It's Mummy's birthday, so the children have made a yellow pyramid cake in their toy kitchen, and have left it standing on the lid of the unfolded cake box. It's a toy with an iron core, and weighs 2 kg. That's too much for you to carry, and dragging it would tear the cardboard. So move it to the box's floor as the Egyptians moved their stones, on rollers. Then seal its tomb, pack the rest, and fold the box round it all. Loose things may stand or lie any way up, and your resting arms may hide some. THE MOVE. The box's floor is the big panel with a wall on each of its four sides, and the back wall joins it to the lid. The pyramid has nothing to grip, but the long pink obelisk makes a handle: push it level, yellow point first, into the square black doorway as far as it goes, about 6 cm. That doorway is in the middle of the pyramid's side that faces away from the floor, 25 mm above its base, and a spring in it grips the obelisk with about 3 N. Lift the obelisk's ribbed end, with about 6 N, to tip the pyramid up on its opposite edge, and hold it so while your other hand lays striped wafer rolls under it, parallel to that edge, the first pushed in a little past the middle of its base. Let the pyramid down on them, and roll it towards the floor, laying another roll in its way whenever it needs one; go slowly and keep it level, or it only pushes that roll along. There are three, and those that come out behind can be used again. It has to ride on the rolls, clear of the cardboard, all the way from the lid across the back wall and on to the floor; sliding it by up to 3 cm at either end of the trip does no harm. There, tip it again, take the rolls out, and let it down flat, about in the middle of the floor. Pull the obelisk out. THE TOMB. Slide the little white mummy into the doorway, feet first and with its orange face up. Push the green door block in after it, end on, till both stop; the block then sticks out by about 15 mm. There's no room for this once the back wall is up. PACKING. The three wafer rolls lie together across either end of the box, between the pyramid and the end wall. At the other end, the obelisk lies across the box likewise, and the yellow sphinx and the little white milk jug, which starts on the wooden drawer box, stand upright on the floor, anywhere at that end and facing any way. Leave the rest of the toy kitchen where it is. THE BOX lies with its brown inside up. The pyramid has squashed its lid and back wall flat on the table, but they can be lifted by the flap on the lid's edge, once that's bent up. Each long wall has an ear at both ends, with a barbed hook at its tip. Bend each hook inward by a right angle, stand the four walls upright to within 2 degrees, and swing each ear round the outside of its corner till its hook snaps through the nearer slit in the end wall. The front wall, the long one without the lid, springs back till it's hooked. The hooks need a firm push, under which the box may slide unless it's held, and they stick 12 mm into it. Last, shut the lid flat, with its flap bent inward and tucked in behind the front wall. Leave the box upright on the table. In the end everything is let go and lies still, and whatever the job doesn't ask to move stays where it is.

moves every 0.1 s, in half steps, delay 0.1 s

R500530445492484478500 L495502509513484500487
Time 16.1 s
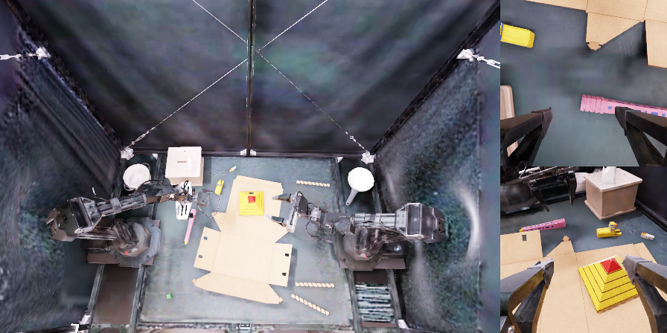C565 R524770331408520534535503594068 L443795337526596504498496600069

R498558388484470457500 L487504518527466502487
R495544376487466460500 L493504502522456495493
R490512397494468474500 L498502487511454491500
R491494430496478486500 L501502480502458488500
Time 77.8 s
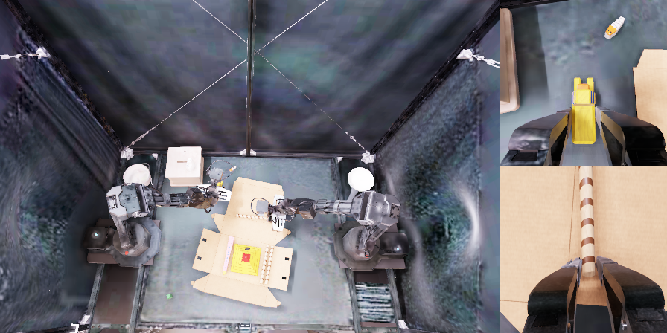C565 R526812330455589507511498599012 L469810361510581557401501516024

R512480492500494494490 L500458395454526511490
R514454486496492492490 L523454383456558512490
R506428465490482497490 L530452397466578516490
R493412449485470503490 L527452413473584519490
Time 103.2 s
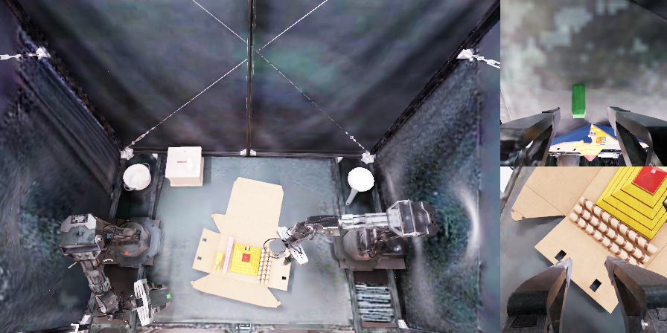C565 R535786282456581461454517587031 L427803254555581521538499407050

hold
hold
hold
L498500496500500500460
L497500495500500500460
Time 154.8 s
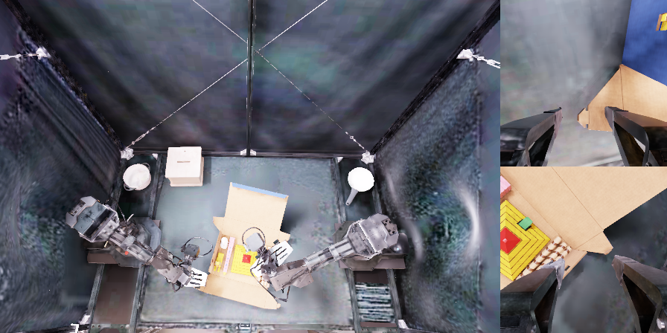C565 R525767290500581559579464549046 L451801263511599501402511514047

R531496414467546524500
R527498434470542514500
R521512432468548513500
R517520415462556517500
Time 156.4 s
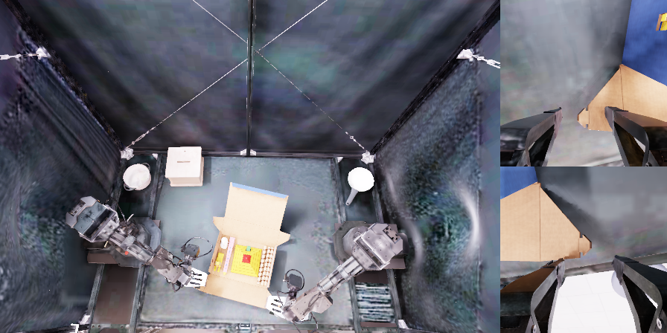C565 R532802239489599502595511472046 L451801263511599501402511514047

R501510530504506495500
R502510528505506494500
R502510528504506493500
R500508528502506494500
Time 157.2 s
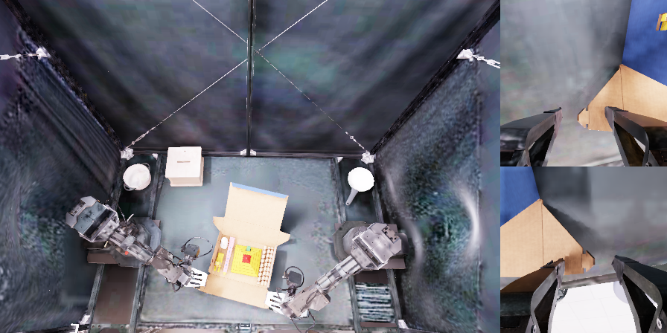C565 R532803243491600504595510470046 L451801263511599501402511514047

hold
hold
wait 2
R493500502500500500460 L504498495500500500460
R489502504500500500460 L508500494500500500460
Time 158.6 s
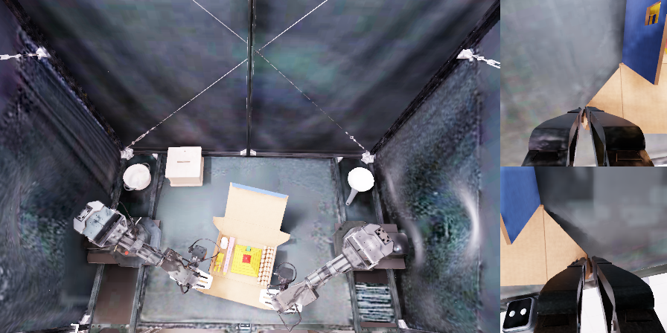C565 R531804244507600500597493479002 L452801262496600505403495523004

R502490494490476460498 L498492499509524542498
R500490494490476463498 L500492500510524540498
R500490494492478467498 L500494500508522533498
R500490494492480472498 L498494499507518529498
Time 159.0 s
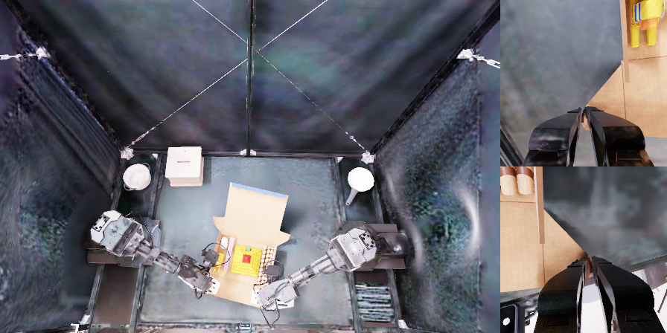C565 R531804245530595497595470493002 L452801262474596513411472536004

R498492493496484483498 L500494497504512519498
R495494493496488492498 L501496496502508513498
R495494493500494497498 L501496496500502506498
R495494493 L500496497
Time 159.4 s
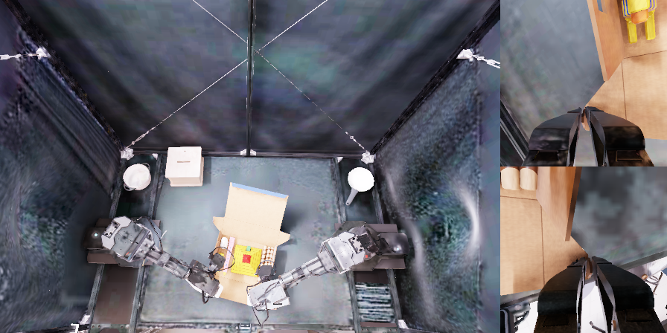C565 R531804244540591497591460501002 L453801262465592517418461541004

R497492495 L501494498
R497492495 L501494498
R497492495 L501494498
R497492495 L500494497
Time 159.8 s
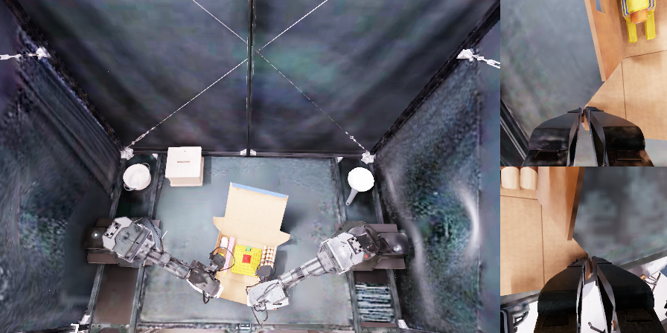C565 R531804244541591497591459502002 L453801262465592518418460541004

R497494495 L501496498
R497494495
R497496495
R498496493
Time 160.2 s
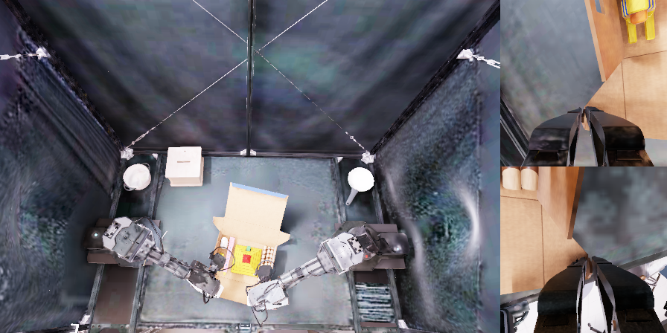C565 R531803245541591498591459502002 L453801262464592518418460541004

R500498494
R500498494
R500498494
R500498494
R500498494
R498498496
R498498496
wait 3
R500492497498500499514 L500492497500500500514
R503488497498500499513 L498488496500502500513
R501476490504498501510 L499476486501502496510
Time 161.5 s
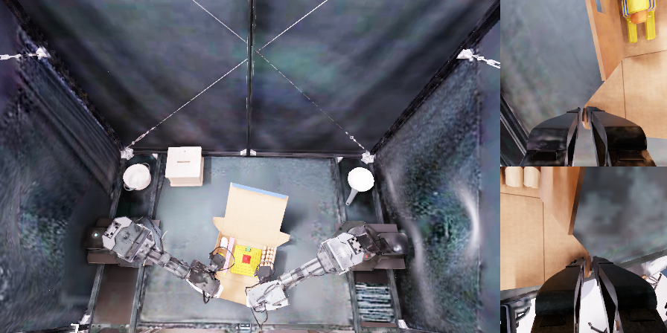C565 R530803243540592497592460503009 L452800262464592517418460541010

R495466490509498505500 L499468476505502491500
R485478496524500518500 L504478474512504473500
R480492499538502529500 L508494475517504455500
R479502498546504539500 L509508477521504444500
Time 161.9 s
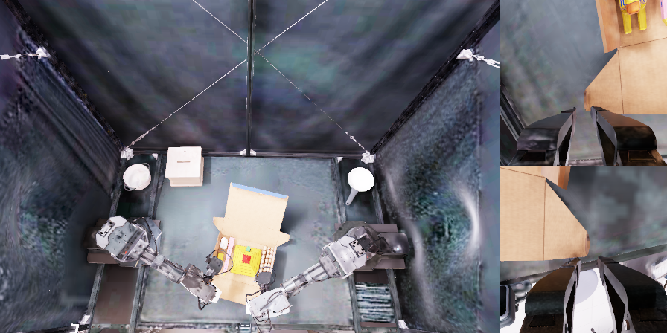C565 R529799239533594505594467501015 L453796258473594520414467539015

R479504498546504542500 L507516480522504443500
R482504500538504535500 L503518487519504453500
R485504503531504526500 L501516490515502463500
R487506512523506517500 L500512497512502476500
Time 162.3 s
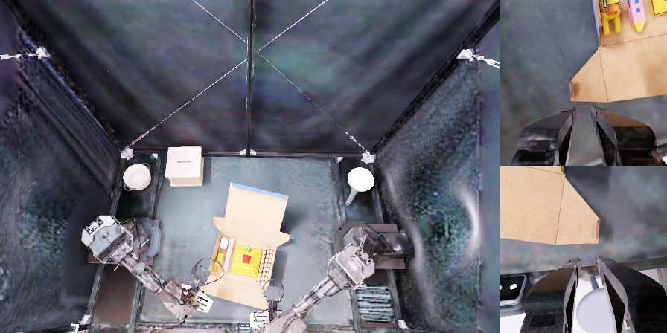C565 R526799235511596526599490495015 L453797253503595530407492537015

R491510516518506510500 L500510500509502484500
R496512517513506506500 L497510503506500490500
R498512514510506503500 L493512502506498492500
R500512516510506501500 L495510503505500497500
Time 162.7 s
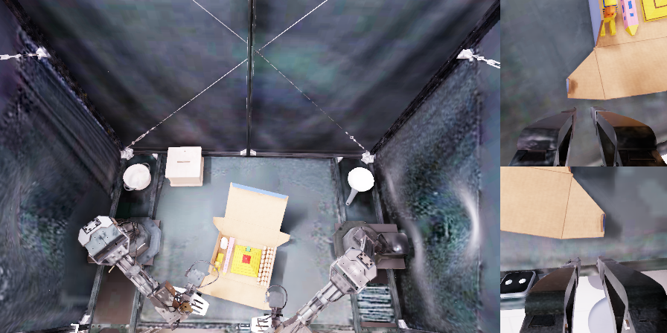C565 R525799234504595532600498493015 L453798252512594533406500535015

R499512520508504499500 L496508505
R498510521507504498500 L499508507
R498510521507504498500 L499508507
R499510523507504498500 L499508507
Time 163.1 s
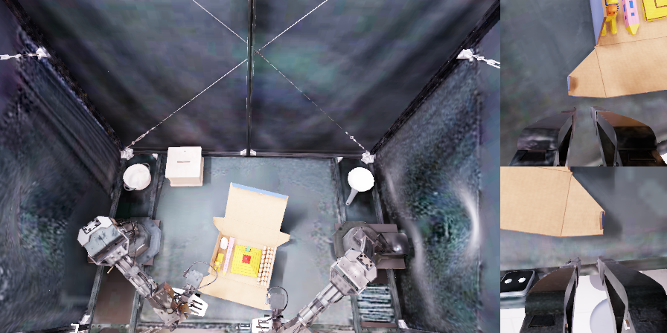C565 R525800234504594533600499492015 L453798251513593534406501534015

R499508517504504498500 L499508507
R500506516 L498508506
R500506513 L497508503
R498504512 L497506500
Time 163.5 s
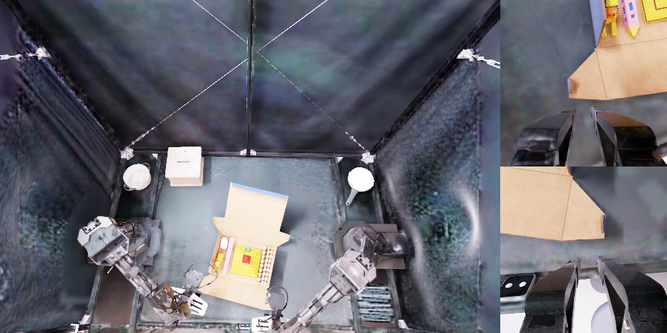C565 R525800235504594534600499491015 L453799252514593534406501535015

R500504506 L499506502
R503502503
hold
hold
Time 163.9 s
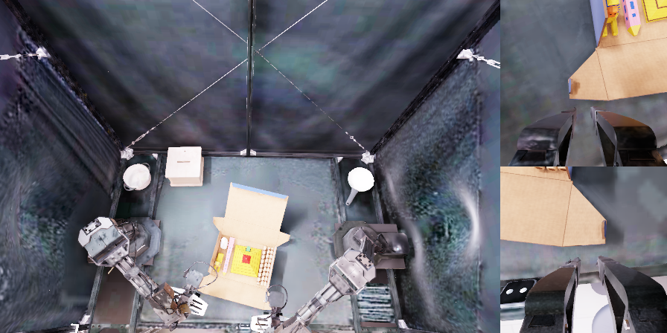C565 R525801236505594535600498490015 L452799252513593535406500535015

hold
hold
R500504500500500500485 L500502500498500499485
R498506499500500500485 L500504500498500499485
R497524497500502500500 L501522498498502499495
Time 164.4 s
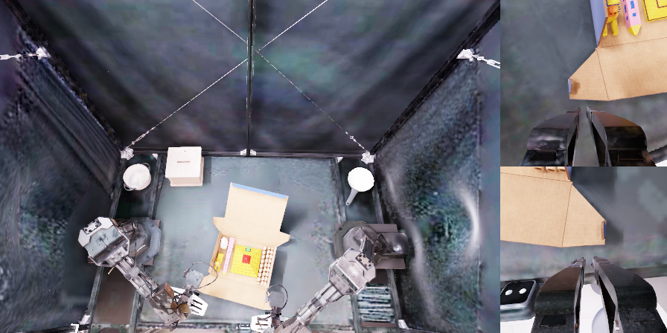C565 R525801236505594535600498490002 L452800252514593535406500535003

R494542498500504500500 L501538498
R496550499 L500544500
R497548497 L500542500
R499536502 L499532502
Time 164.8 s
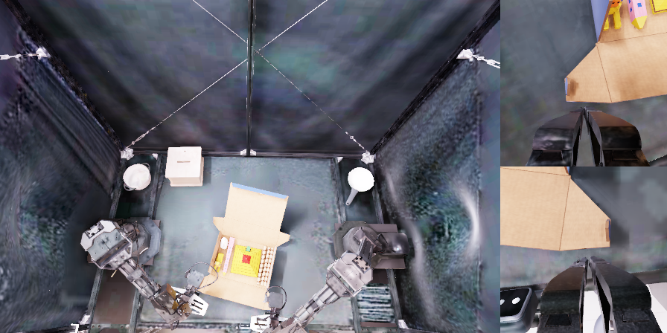C565 R525807236506593535599498489000 L453806252514593534407501536000

R500526500 L499522502
R499514502 L499512502
R499508502 L499506502
R502490525 L506488524
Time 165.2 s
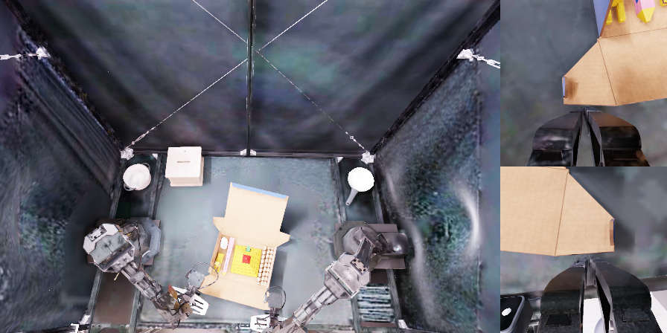C565 R525811236506593535599498489000 L452809252514593534407501536000

R507474548 L514474549
R503452549 L517456551
R500438540 L514448546500496500500
R503440537 L512448542
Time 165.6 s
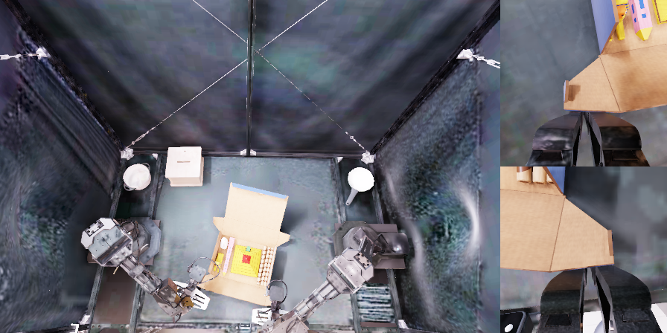C565 R526808242507593536599497488000 L454805258514593534407501537000

R504442535 L509450542
R506450539 L511458546
R505458544 L514466549
R502470547 L514478546
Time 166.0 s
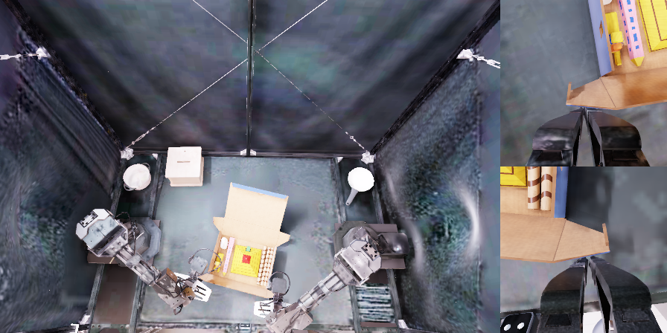C565 R528801248507593536599497488000 L455798264514593535407500537000

R501478543499496504500 L512486542498500499500
R500484537499486504500 L512492536500512497500
R500488534499474504500 L511494533500522497500
R497488529499452504500 L511496525500546497500
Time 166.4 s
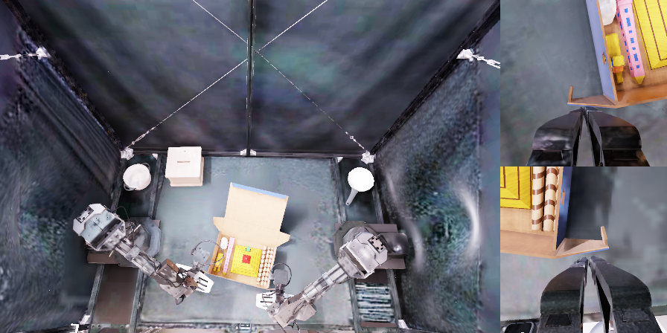C565 R530799254505593536600498494000 L457796271515593534409500541000

R496490523500434503500 L510496522498564499500
R495492522499426504500 L513496522497570497500
R496492520499426504500 L515496523497568497500
R495494522500430503500 L516496524497564497500
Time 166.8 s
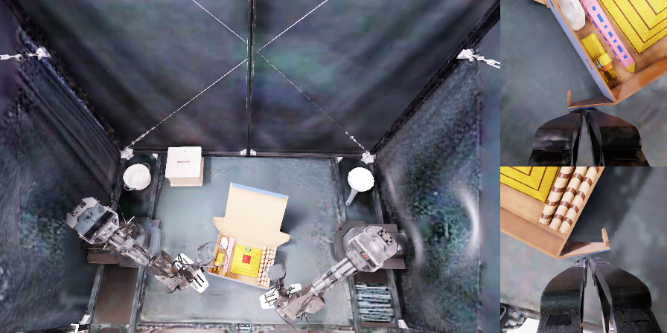C565 R530798258490593534595498532000 L457796274527593525432500573000

R493494520500432503500 L516498521497562497500
R490496521499440502500 L516498519497554497500
R489496522499446502500 L516498516497546497500
R489496522499454502500 L517496511496540499500
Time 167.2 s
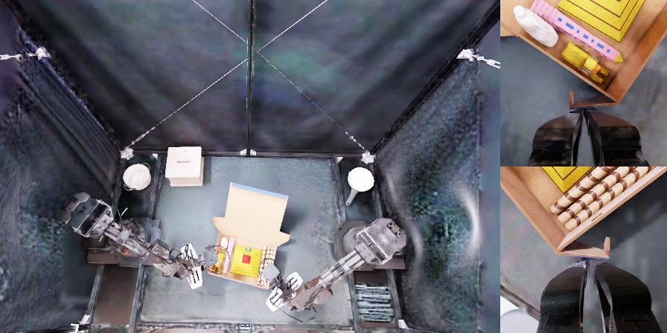C565 R531798260477594527573498568000 L457797278534593512466500594000

R489496519499458504500 L517496511496538499500
R489498519497460503500 L518496510494536498500
R486498520497460503500 L521494510495536496500
R480498520499464502500 L525494508495534496500
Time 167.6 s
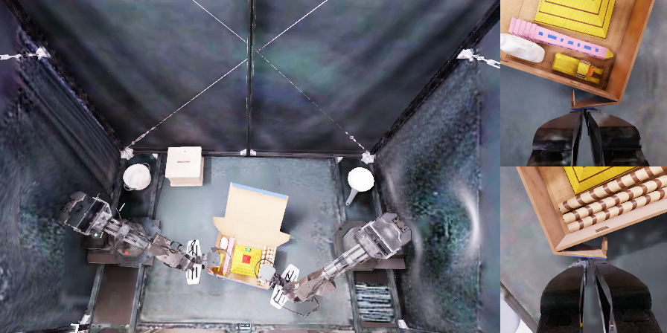C565 R530798262471594519551498586000 L459797280535594502493501600000

R479498522499466502500 L529494509495532496500
R479498522499472502500 L530494507495524496500
R478498520497476503500 L533492507495520496500
R479498519497484503500 L531492503498516496500
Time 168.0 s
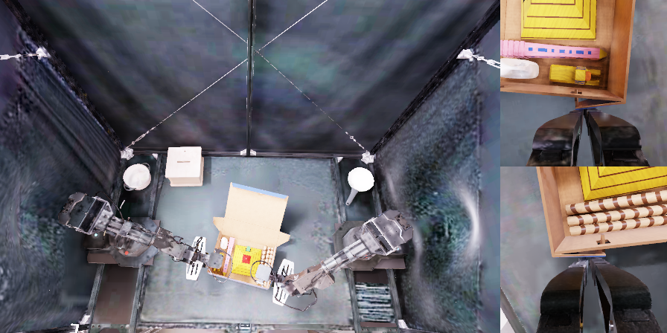C565 R529798264468594513531498595000 L461797282533594494514501599000

R478496520500488503500 L532490506500512494500
R484498516500494503500 L527488505500506494500
R484496516 L524488502500500494500
R484498516 L520490501
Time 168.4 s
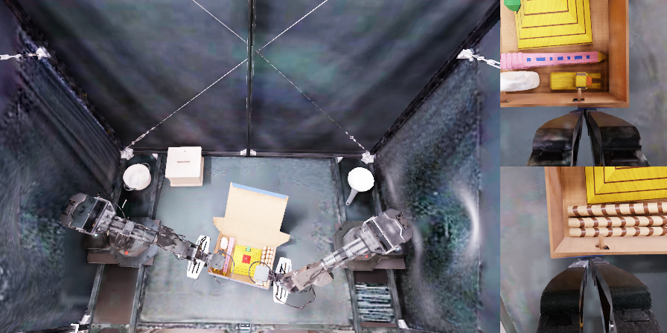C565 R528798265467594510523498597000 L462797283533594492523500597000

R486498514 L518490500
R484498516 L517490499497498495500
R484498516 L518488497497498495500
R486498514 L514490499
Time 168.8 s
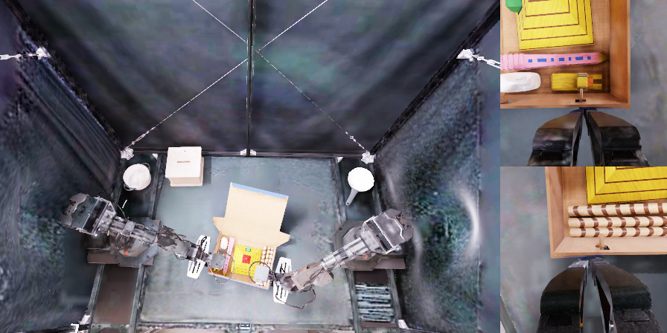C565 R528798265467594510522498597000 L463797283533594492523500597000

R486498514 L516490500
R486498514 L514490499
R486498514 L514490499
R486498514 L514490499
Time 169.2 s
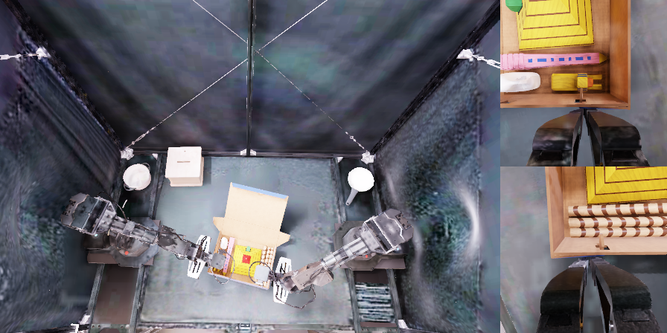C565 R528798265467594510522498597000 L463797283533594492522500598000

R486498514 L514490499
R486498514 L514490499
R501492511 L484466518495506496500
R516486509500500503500 L453444537493514496500
R529482509499492502500 L464432574491544492500
R539482504496482502500 L483438598493572489500
R539488512496468502500 L497446615498584490500
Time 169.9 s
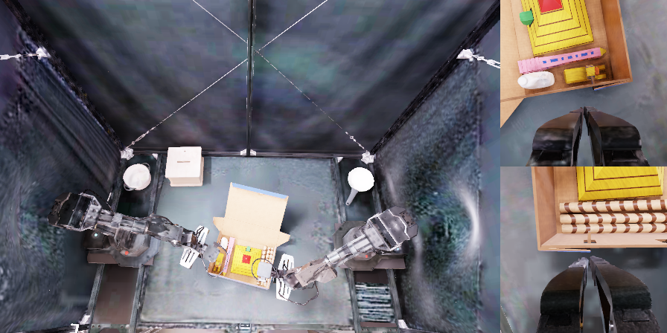C565 R531796268466594509520498598000 L460788292534592483543500590000

R533492520496462502500 L504440613499584489500
R526496525496462502500 L507446616501584490500
R525498523496464499500 L510450621501584493500
R523498519497468500500 L517458632500578494500
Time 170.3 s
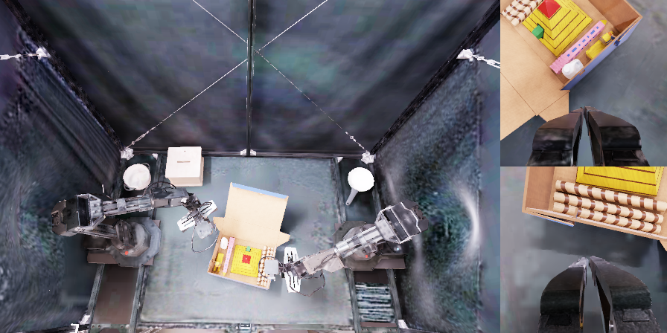C565 R537795273465594500497499600000 L462778317527591469585493553000

R521498515497472500500 L523464637500574494500
R518498510497474500500 L529474640498564496500
R515498507497478500500 L533480638498556496500
R513500506497482500500 L539484630497552497500
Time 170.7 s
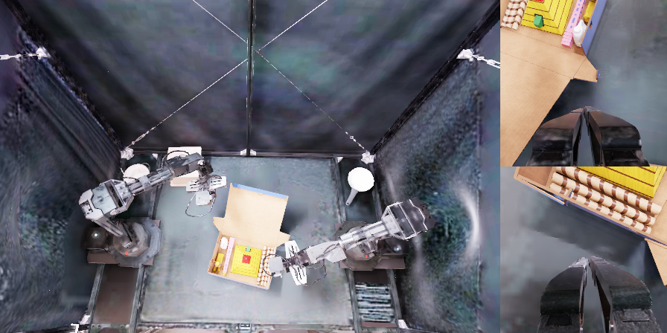C565 R541794277465594494479498598000 L469772344515591461599489511000

R510500503497484500500 L546484625497550497500
R512500505497482500500 L573486593497544497500
R512502508497480500500 L596488563497536495500
R517500511496476499500 L611492499498520496500
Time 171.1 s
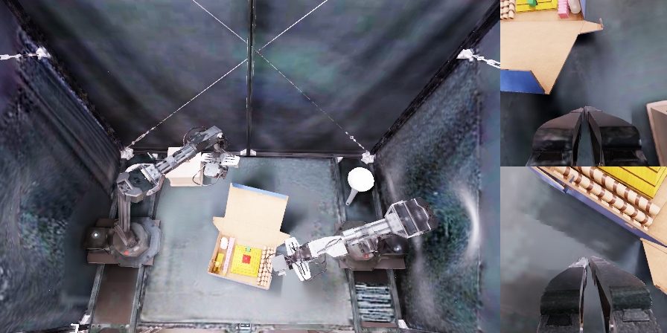C565 R543794280466593490468498595000 L481771366505591458598487483000

R521500515496474499500 L616494449498508496500
R521500515496472499500 L574482403
R521502515497474500500 L527472381
R519502511498476499500 L484436374
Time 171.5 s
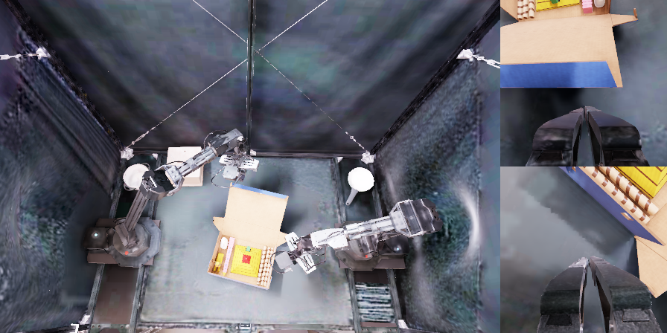C565 R546793284468593484452498588000 L497772360504591458597486479000

R516500509498478499500 L462400371
R513502506498482499500 L457402353
R512502505497484497500 L457418340497506497500
R513502506496482499500 L458444342496506499500
